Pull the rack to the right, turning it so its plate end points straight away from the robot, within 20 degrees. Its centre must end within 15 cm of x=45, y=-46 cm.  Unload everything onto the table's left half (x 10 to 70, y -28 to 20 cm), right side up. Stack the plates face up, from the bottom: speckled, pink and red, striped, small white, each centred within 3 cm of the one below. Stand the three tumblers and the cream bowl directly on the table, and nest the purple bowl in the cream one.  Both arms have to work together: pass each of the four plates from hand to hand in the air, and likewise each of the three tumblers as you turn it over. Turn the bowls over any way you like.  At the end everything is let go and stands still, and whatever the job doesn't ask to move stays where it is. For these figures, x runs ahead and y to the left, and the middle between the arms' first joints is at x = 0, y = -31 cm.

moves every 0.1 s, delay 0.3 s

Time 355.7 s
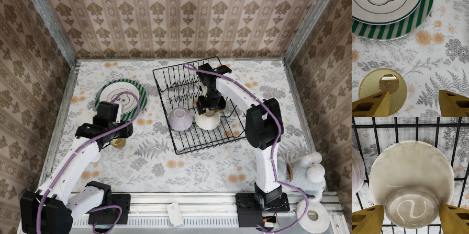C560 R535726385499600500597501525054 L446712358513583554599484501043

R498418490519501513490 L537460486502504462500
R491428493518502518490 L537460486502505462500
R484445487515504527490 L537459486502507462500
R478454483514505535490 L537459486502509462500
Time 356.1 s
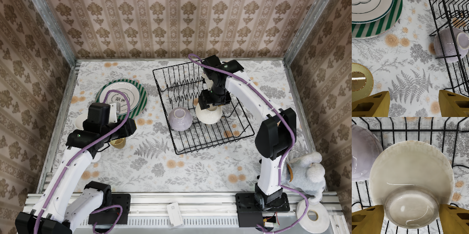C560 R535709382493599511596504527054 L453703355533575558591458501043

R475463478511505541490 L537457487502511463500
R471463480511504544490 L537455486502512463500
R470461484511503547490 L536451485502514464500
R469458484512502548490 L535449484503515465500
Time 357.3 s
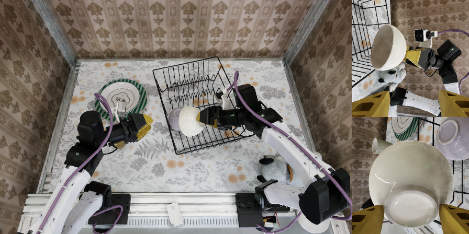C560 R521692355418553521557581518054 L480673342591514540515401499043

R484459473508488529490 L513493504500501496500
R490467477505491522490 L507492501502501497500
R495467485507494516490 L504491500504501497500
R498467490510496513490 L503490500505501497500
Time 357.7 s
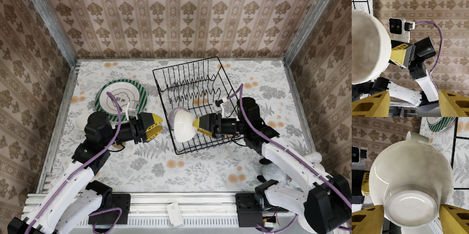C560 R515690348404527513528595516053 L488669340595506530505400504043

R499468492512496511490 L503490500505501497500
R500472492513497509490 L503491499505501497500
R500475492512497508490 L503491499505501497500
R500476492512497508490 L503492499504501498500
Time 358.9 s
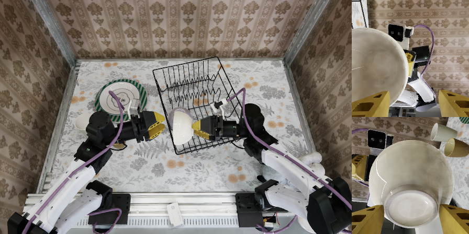C560 R513682343401510506511597521053 L490667340596502529502400501043

hold
R500501502
R500501502
R500501502
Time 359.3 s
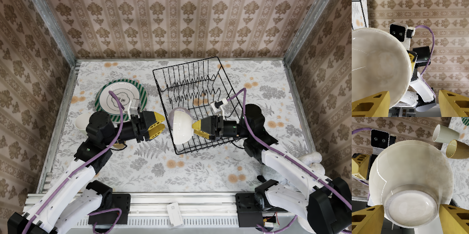C560 R513681343401509507510597523053 L490667340596502529502400501043

R500501502
R500501502
hold
L508499505501500499500
L517497510502500498500
L527498513502501498500
L532496514502500497500
L526490511503499497500
L519484508504498496500
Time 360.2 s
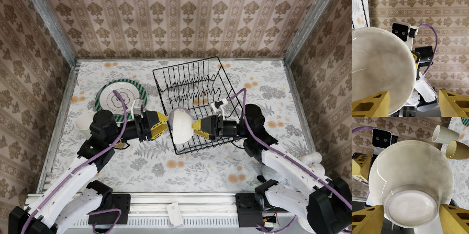C560 R513681343401509507510597523053 L493670341596504527503400503043

L509484505504498496500
L504485504503498497500
L501486504503498497460
L501486503503498497460
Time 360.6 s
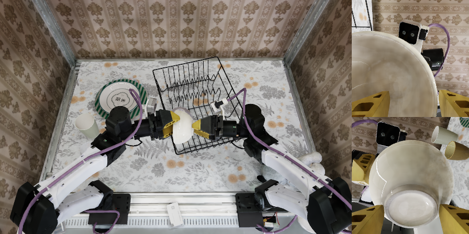C560 R513681343401509508511597523053 L502673344597507524506400505043

L501490503501498498477
R500497501503499500490 L501498502497498499492
R500497501504500500490 L501498502497498499493
R500497501504500500490 L501498502497498499493
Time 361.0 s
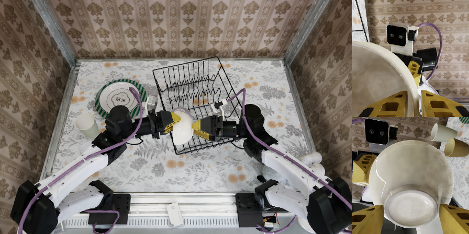C560 R513682343401510507511597519053 L502670344597503524503400499008

R500497501504500500490 L501498502497498499493
R500498501504500500490 L501498502497498499493
R500497501504500500490 L500498502497499499493
R499497500504500500490 L500498502497499499493
R499498499504499500520 L500498501497499499493
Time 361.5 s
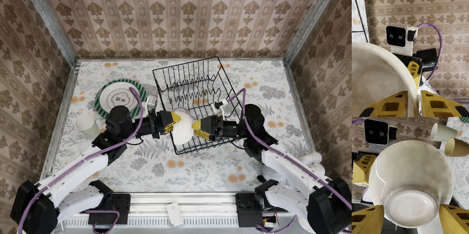C560 R513682343401510507511598518053 L503670344597503525503400499007

R499499499504499500520 L500498501497499499493
R504502498501499499517 L498501500496500500493
R509509498491500497500 L495499497502503501493
R515517505485504492500 L486508497501502505493
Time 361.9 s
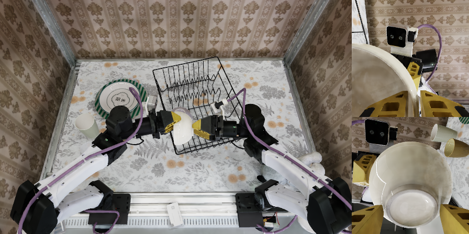C560 R513682343401510507511597522063 L503671345596504526503400503007

R520525510481508486500 L477517496499501509493
R514534521480511477495 L469529495497497517493
R507547528479514468495 L468534489498496524493
R501556534479515461500 L471537484501497531493
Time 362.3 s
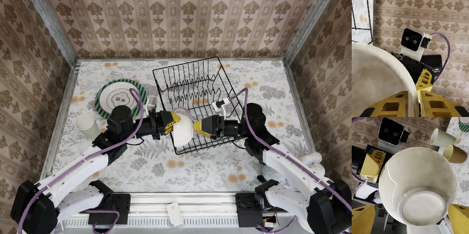C560 R514681343401511508513595530072 L502673345596507528504401512007

R501565533479514456500 L471537487503497536493
R503565527481511454500 L471536489506499538493
R506562524483510454500 L472535489507501540493
R509559520483508453500 L474534488507504540493
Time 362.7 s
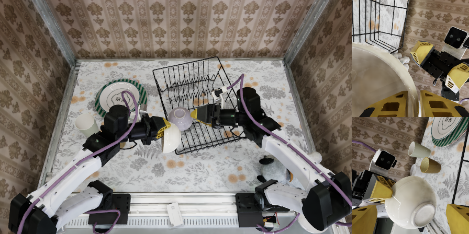C560 R513683356408534520538588529068 L492685345587534534526407527007

R511558517484507453500 L476535491507506541493
R514555515484505452500 L476535493507507541493
R516554512484503452500 L475534495507509541493
R517551510484502453500 L475531496507510541493
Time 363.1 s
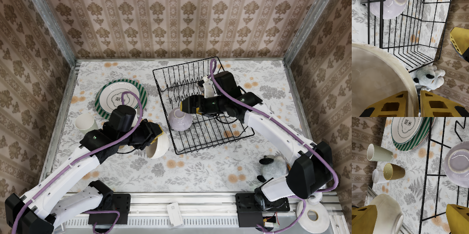C560 R508691368428565524570566528068 L486694342568563537557423529007

R519549507485501454500 L476529497507511541493
R519548503485501458500 L478528496506512540493
R518546501485501462500 L478528497506513540493
R519551495483503470500 L480529498505513536493
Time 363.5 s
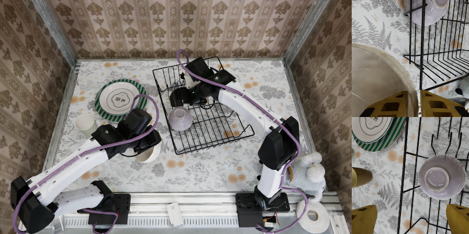C560 R503696378452585523586540533068 L481703341544582536580446526007

R519556491482505475500 L483530499505514533493
R522557485481508479500 L488534499503512524493
R521554484482509483500 L491539499502511517493
R520543483484510486500 L489543498500509512493
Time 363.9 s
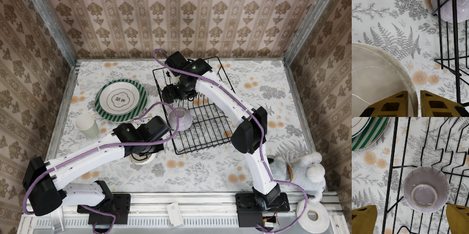C560 R498704387476595522590514542068 L479713339513592537597480516007

R519535482486510488500 L488545496499508510493
R520531482486511488500 L488535495498508509493
R520530482486511489500 L488524495498508508493
R520530482486511489500 L489515496498508507493
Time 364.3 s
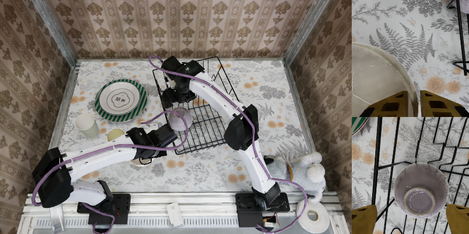C560 R498712388483597517590509543068 L478723339503593537599492512007

R519529483487511489500 L489512495498508508493
R519528482487511489500 L487512494498508508493
R518526483488510490500 L486512494498508508493
R516518485490509492500 L486512494498508508493
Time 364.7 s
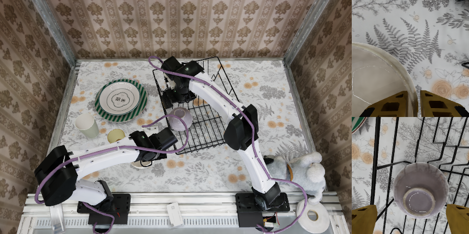C560 R499712388483597516590508543068 L478728339502593537599493512007

R513510488493508494500 L486512494498508508493
R509504492495506497500 L488509495498507507493
R505502495497504498500 L492504497499505505493
R503502497498502499500 L495501499499503503493
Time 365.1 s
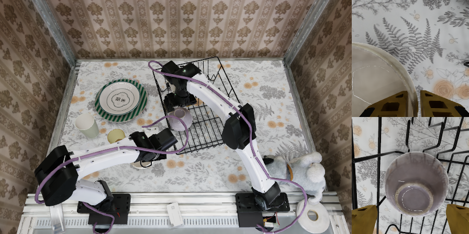C560 R502718385491599509592505538068 L477729338501593537599495510007

L497500499500502502493
L498500499
L498500499
L498500500
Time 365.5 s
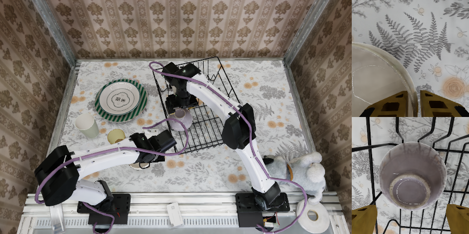C560 R503719383494600506594503534068 L475731338500593536600499505007

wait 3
R497506502 L499505499498499503493
R495512502499500499500 L499511499496499505493
R495519502498500498500 L499517499495499508493
R494522503497500498500 L499521500494499509493
